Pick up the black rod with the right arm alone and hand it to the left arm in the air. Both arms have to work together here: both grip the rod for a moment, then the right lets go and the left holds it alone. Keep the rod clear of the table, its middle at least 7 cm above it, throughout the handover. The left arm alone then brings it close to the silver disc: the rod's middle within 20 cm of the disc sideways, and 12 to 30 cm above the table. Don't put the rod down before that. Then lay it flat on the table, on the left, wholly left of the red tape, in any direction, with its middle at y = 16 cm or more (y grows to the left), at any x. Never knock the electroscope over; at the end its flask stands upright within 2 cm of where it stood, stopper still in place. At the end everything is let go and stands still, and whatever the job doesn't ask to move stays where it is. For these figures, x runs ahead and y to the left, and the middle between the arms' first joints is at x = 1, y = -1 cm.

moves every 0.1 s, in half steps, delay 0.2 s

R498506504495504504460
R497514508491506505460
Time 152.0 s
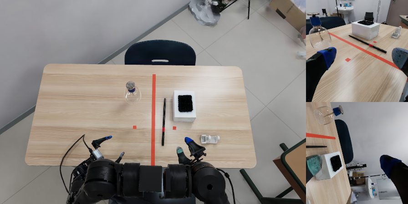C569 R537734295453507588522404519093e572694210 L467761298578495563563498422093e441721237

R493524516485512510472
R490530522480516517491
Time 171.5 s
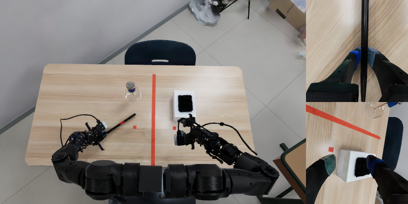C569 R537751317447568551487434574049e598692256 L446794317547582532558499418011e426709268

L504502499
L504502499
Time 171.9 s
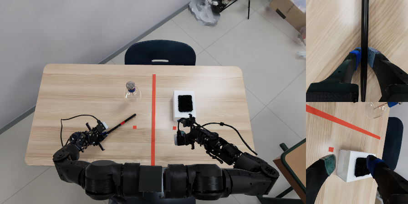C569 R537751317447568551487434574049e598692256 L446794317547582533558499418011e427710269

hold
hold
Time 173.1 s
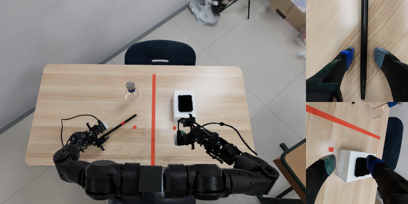C569 R537751317447568551487434574049e598692256 L447794317548581532557499418035e426710268

L471416488
L470424489
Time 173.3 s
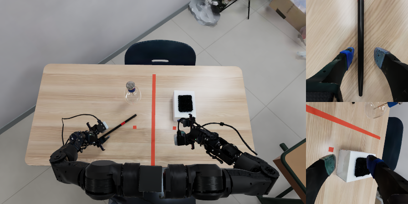C569 R537751317447568551487434574049e598692256 L447788316550581532556498417035e422705266

L471442491
L484470493
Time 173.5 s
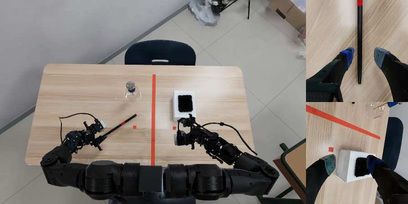C569 R537751317447568551487434574049e598692256 L446782315550581532556498417035e419700264

L492490499
L497498500
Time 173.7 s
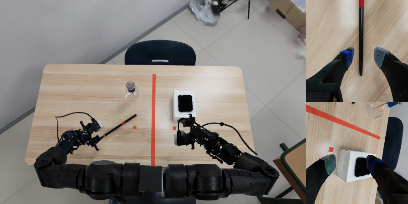C569 R537751317447568551487434574049e598692256 L443777314549581533557499418035e417696262

hold
hold
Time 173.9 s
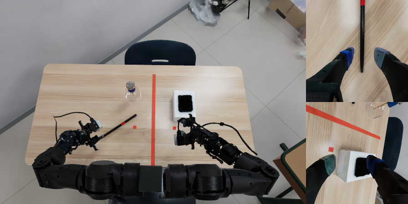C569 R537751317447568551487434574049e598692256 L442776314548582533557500418035e417695262

hold
hold
hold
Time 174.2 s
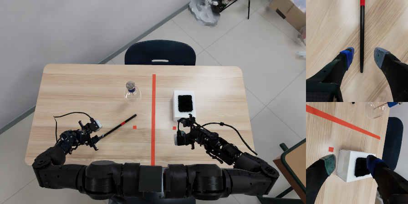C569 R537751317447568551487434574049e598692256 L443776314548581533557499418035e417695262

hold
hold
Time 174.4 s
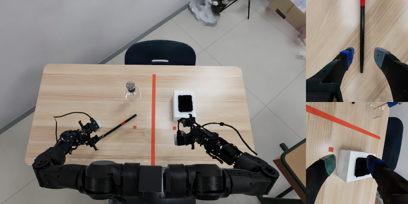C569 R537751317447568551487434574049e598692256 L443776314548581533557499418035e417695262

hold
hold
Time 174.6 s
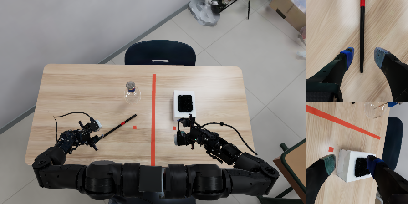C569 R537751317447568551487434574049e598692256 L443776314548581533557499418035e417695262

hold
hold
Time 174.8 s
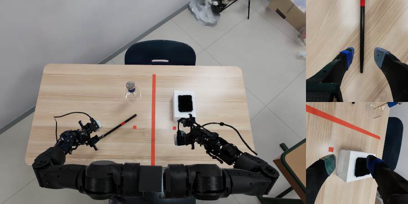C569 R537751317447568551487434574049e598692256 L443776314548581533557499418035e417695262

hold
hold
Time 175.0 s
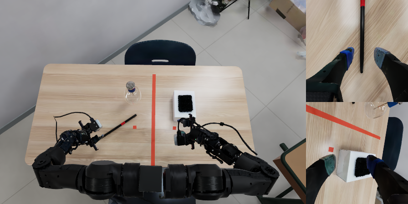C569 R537751317447568551487434574049e598692256 L443776314548581533557499418035e417695262

done
